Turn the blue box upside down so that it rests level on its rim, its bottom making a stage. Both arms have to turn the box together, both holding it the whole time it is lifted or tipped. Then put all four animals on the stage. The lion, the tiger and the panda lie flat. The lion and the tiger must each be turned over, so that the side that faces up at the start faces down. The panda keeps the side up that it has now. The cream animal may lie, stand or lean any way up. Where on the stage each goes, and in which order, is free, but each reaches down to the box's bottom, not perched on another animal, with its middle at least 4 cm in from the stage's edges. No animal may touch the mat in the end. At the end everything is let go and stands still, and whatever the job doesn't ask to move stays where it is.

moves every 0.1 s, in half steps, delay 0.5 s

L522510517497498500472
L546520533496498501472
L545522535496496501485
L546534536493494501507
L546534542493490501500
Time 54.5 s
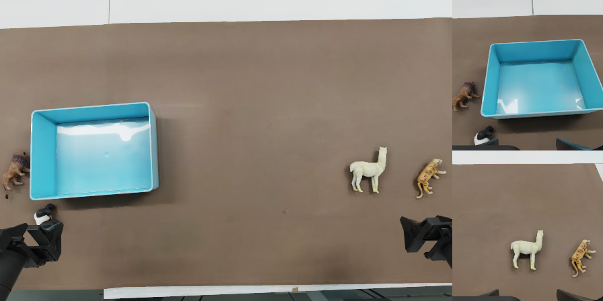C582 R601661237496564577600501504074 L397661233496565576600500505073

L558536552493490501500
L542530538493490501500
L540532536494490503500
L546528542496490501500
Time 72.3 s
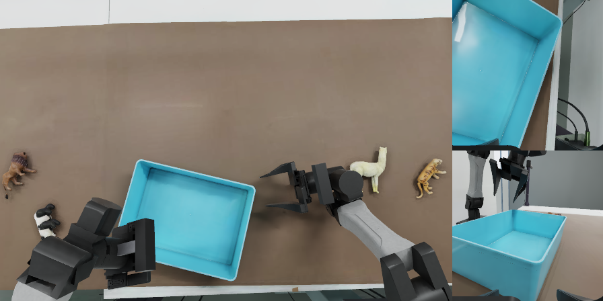C582 R519697250402495480480495598074 L444678212548585480516470406073

R499518499 L471496514516498456500
R499512499 L471502514518494455500
R499504499 L471504516519492456500
L473508515519490456500
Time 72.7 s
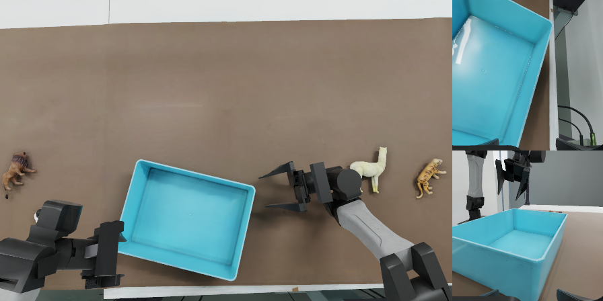C582 R519698250402495480480497598074 L436678212563576483510470405073

L474510517519488456500
L477518517523486458500
L480526519525484459500
L484534521532484461500
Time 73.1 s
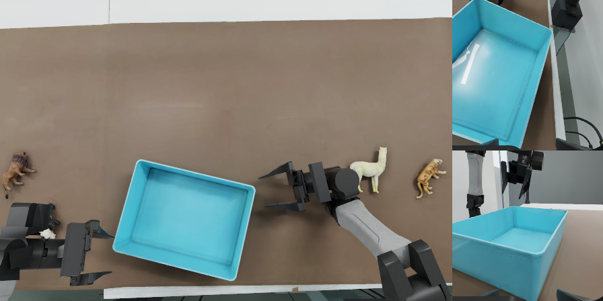C582 R519700250402496480480498598074 L428680213577563490510473404073

L484536524537482464500
L487540524533480468500
L487538524527480471500
L490538521517484478500
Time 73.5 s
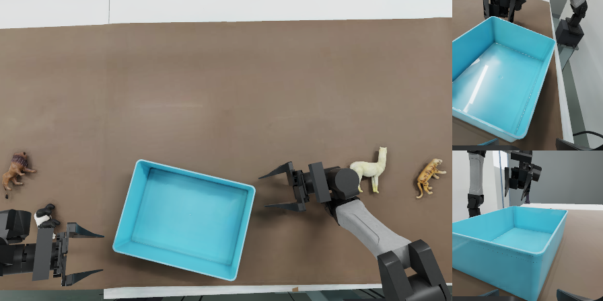C582 R519700250402496480480498598074 L422683213587549501514477404073

L491538520512488483500
L495526515506494489500
L501524513503496492500
L503524514503498492500
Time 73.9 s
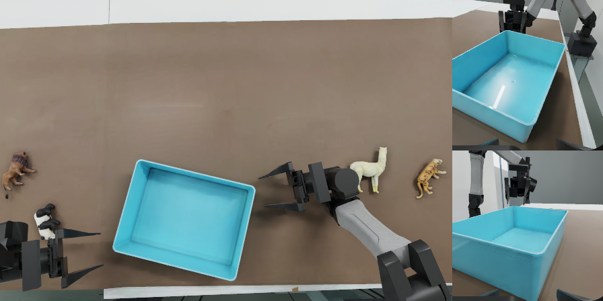C582 R519700250402496479480498598074 L418690215592534516521491403073

L504526510500498492500
L504522507499498493500
L508518509503500494500
L511516509503502494500
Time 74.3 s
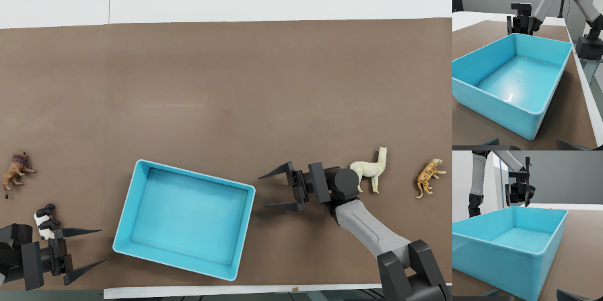C582 R519700250402496480480498598074 L417695217593528522524495403073

L514518509503504494500
L518520507504506496500
L517516506503506494500
L513510504502502493500
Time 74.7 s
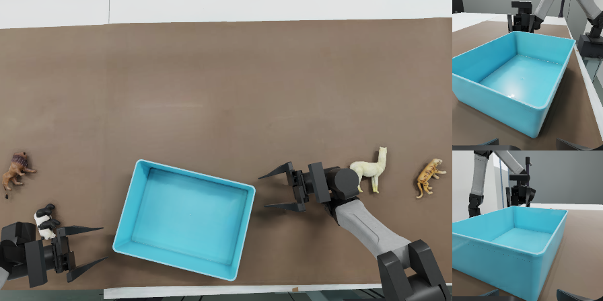C582 R519700250402496480480498598074 L417698217593528522524496403073

L508508503500502494500
L508504503500500494500
L508506503500500494500
L508506503499500493500
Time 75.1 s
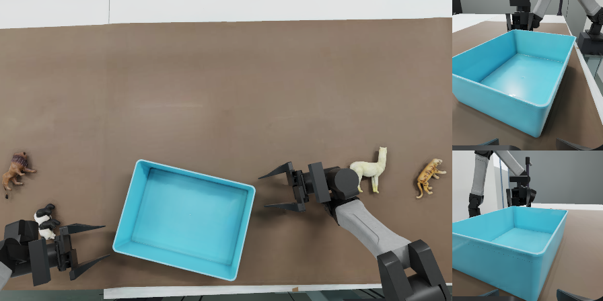C582 R519700250402496480480498598074 L417700218594528521522499403073

L508506503
L506504503
L503498503
hold
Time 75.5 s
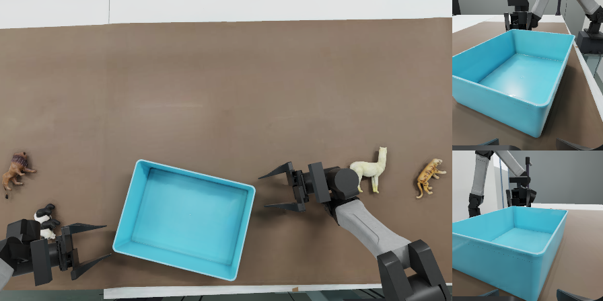C582 R519700250402496480480498598074 L418700218594528521522499402073

hold
hold
hold
R487504496500500500493 L514504503500500500493
